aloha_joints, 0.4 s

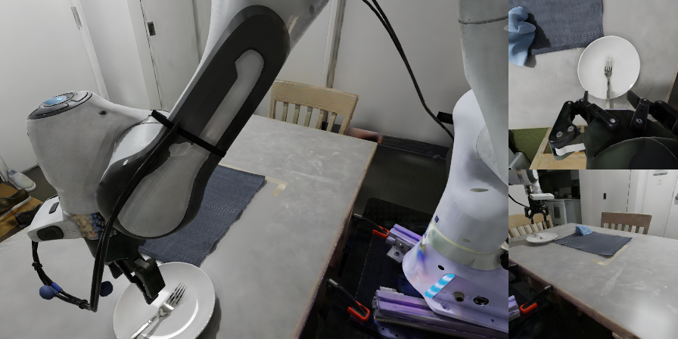R joints 21 27 15 -114 -10 139 -45, 492 358 111, 0 0 -100, -100 7 0, 88. Camera 161 515 569, 40 -72 -56, -87 -49 0
[0.371, 0.467, 0.267, -1.989, -0.179, 2.431, -0.784, 1.00]

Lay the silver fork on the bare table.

[0.374, 0.480, 0.268, -1.965, -0.186, 2.418, -0.800, 1.00]
